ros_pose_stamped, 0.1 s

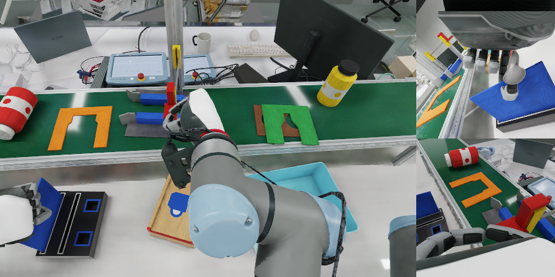R 553 65 376, 42 77 -48, 88 -47 0, 0, tips -24 112 197, -22 128 202, -33 93 138, -54 91 136, -77 93 132. L 404 441 159, 50 7 -87, 4 -100 -6, 3, tips 4 119 189, 7 138 192, 21 107 130, 41 110 127, 63 116 119. Camera 182 11 825, 56 -6 -83, -4 -100 5
right_pose: {position: {x: 0.5530, y: 0.0646, z: 0.3755}, orientation: {x: -0.739, y: -0.443, z: -0.437, w: 0.259}}
right_gripper: {position: 0.0000}
right_thumb: {thumb_x: -0.0241, thumb_y: 0.1124, thumb_z: 0.1971}
right_index: {index_x: -0.0219, index_y: 0.1278, index_z: 0.2022}
right_middle: {middle_x: -0.0333, middle_y: 0.0930, middle_z: 0.1378}
right_ring: {ring_x: -0.0541, ring_y: 0.0908, ring_z: 0.1361}
right_little: {little_x: -0.0769, little_y: 0.0932, little_z: 0.1318}
left_pose: {position: {x: 0.4039, y: 0.4413, z: 0.1587}, orientation: {x: -0.966, y: -0.013, z: -0.257, w: 0.033}}
left_gripper: {position: 0.0027}
left_thumb: {thumb_x: 0.0038, thumb_y: 0.1187, thumb_z: 0.1891}
left_index: {index_x: 0.0072, index_y: 0.1377, index_z: 0.1916}
left_middle: {middle_x: 0.0207, middle_y: 0.1066, middle_z: 0.1304}
left_ring: {ring_x: 0.0413, ring_y: 0.1095, ring_z: 0.1266}
left_little: {little_x: 0.0627, little_y: 0.1156, little_z: 0.1190}

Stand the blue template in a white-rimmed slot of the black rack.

right_thumb: {thumb_x: -0.0243, thumb_y: 0.1119, thumb_z: 0.1975}
right_index: {index_x: -0.0218, index_y: 0.1271, index_z: 0.2017}
right_middle: {middle_x: -0.0333, middle_y: 0.0930, middle_z: 0.1379}
right_ring: {ring_x: -0.0541, ring_y: 0.0908, ring_z: 0.1363}
left_pose: {position: {x: 0.4029, y: 0.4407, z: 0.1545}, orientation: {x: -0.966, y: -0.012, z: -0.257, w: 0.033}}
left_gripper: {position: 0.0000}
left_thumb: {thumb_x: 0.0039, thumb_y: 0.1184, thumb_z: 0.1893}
left_index: {index_x: 0.0072, index_y: 0.1376, index_z: 0.1915}
left_middle: {middle_x: 0.0207, middle_y: 0.1066, middle_z: 0.1302}
left_little: {little_x: 0.0626, little_y: 0.1156, little_z: 0.1189}
